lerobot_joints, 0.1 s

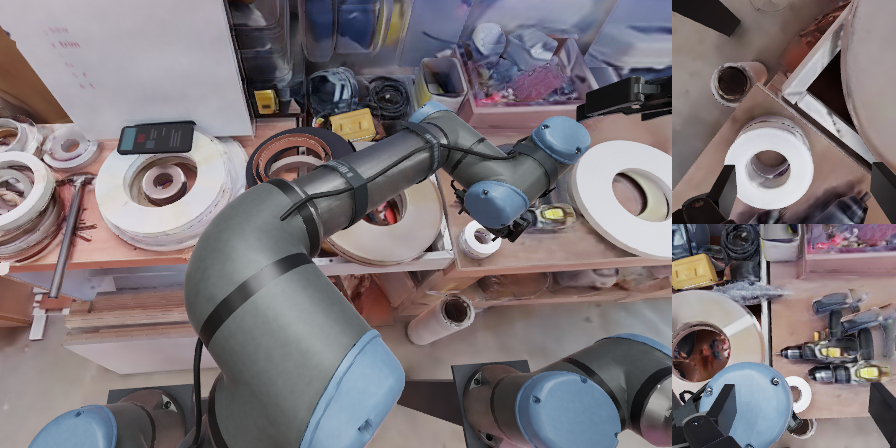R joints -73 -55 -112 -76 82 16, 377 -406 411, 46 0 -89, -2 -100 -1, 87. L joints -143 -138 -61 -72 90 -184, 369 -364 62, -1 0 -100, 76 65 -1, 87. Camera 73 3 762, 41 -6 -91, -7 -100 3
{"right_j1.pos": -73.2, "right_j2.pos": -54.7, "right_j3.pos": -112.4, "right_j4.pos": -76.2, "right_j5.pos": 82.3, "right_j6.pos": 15.6, "right_grip.pos": 100, "left_j1.pos": -143.0, "left_j2.pos": -137.9, "left_j3.pos": -60.8, "left_j4.pos": -71.6, "left_j5.pos": 89.7, "left_j6.pos": -184.1, "left_grip.pos": 100}

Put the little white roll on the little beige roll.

{"done": true}
